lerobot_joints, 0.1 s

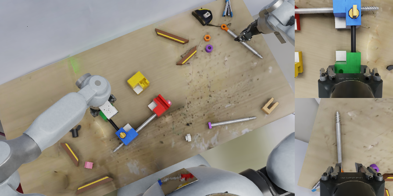R joints -16 20 -50 70 -122 38 27, 463 -530 71, 24 13 -96, -36 93 3, 37. L joints 3 -57 72 -87 27 -8 65, 420 106 39, 0 1 -100, -27 96 1, 66. Camera 145 41 1239, 20 -9 -98, -42 -91 0
{"right_j1.pos": -16.4, "right_j2.pos": 19.7, "right_j3.pos": -50.1, "right_j4.pos": 70.0, "right_j5.pos": -122.4, "right_j6.pos": 38.1, "right_j7.pos": 27.0, "right_grip.pos": 37, "left_j1.pos": 3.2, "left_j2.pos": -57.4, "left_j3.pos": 72.0, "left_j4.pos": -87.1, "left_j5.pos": 26.8, "left_j6.pos": -8.1, "left_j7.pos": 65.3, "left_grip.pos": 65}

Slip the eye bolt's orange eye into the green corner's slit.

{"right_j1.pos": -15.9, "right_j2.pos": 20.4, "right_j3.pos": -50.4, "right_j4.pos": 68.1, "right_j5.pos": -123.6, "right_j6.pos": 37.7, "right_j7.pos": 28.1, "right_grip.pos": 38, "left_j1.pos": 3.2, "left_j2.pos": -57.4, "left_j3.pos": 72.0, "left_j4.pos": -87.1, "left_j5.pos": 26.8, "left_j6.pos": -8.1, "left_j7.pos": 65.3, "left_grip.pos": 25}
